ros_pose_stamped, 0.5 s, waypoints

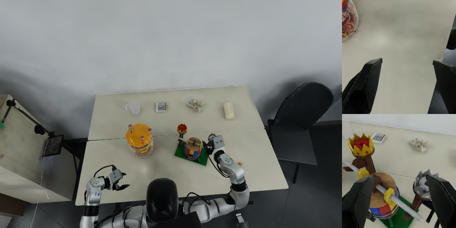R 326 -232 277, 89 26 -37, 27 -96 -2, 56. L 188 207 135, 28 -72 -64, -93 -38 1, 56. Camera -106 -13 1159, 57 -3 -82, -5 -100 0
right_pose: {position: {x: 0.3263, y: -0.2317, z: 0.2768}, orientation: {x: -0.821, y: -0.110, z: -0.554, w: 0.085}}
right_gripper: {position: 0.0559}
left_pose: {position: {x: 0.1879, y: 0.2075, z: 0.1354}, orientation: {x: 0.753, y: -0.501, z: 0.350, w: 0.243}}
left_gripper: {position: 0.0560}

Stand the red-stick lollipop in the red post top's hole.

right_pose: {position: {x: 0.3239, y: -0.1006, z: 0.3070}, orientation: {x: -0.753, y: -0.242, z: -0.579, w: 0.200}}
right_gripper: {position: 0.0508}
left_pose: {position: {x: 0.1879, y: 0.2075, z: 0.1355}, orientation: {x: 0.753, y: -0.502, z: 0.351, w: 0.243}}
left_gripper: {position: 0.0563}
